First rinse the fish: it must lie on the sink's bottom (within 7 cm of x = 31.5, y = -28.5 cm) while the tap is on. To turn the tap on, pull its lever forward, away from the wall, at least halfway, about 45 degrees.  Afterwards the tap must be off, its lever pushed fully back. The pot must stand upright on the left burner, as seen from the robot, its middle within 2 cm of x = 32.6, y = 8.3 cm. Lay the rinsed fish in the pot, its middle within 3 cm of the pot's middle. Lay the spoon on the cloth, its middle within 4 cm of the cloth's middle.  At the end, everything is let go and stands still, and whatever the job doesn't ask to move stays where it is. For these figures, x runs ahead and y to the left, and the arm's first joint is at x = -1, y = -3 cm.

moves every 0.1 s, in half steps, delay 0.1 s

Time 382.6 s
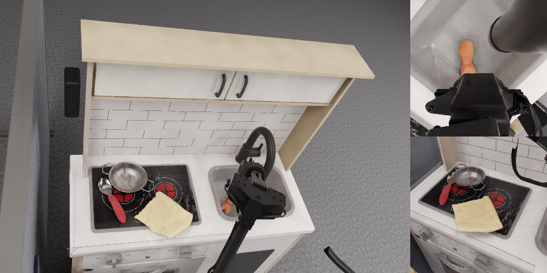C547 R583720387503600501418502558027

R606484474496528533500
R609490498506530534500
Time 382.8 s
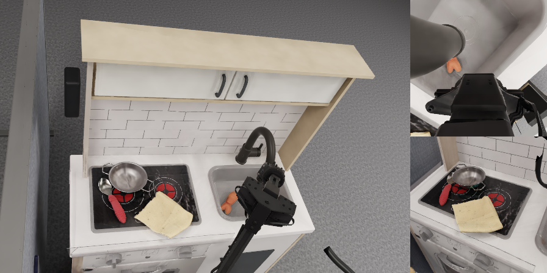C547 R593716385492600501424494565026

R583490523517532533500
R561484546525534529500
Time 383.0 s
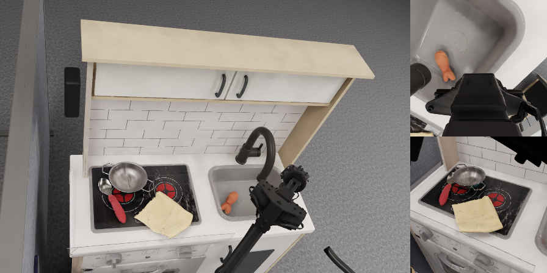C547 R602715388480598508434481573026

R531476566530530523500
R509472579533530520500
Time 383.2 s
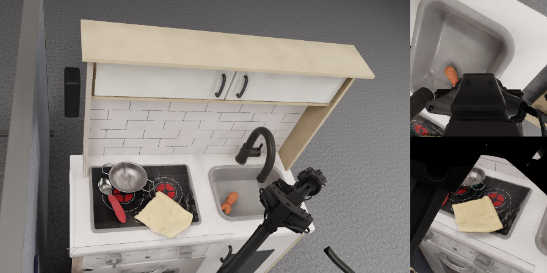C547 R607713394474594522445467576026

R489468590533528517500
R480466598534528516500
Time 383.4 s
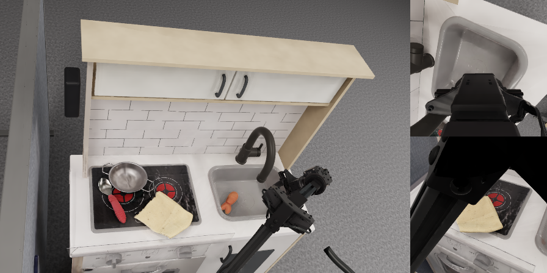C547 R607709402471589536457454578026

R466468602535526514500
R457470600534524513500
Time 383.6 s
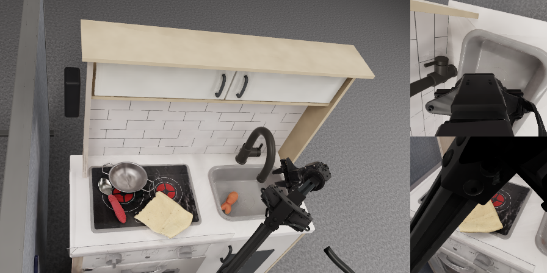C547 R605706413471581551469442575026

R457472587528522511500
R458476577525518508500
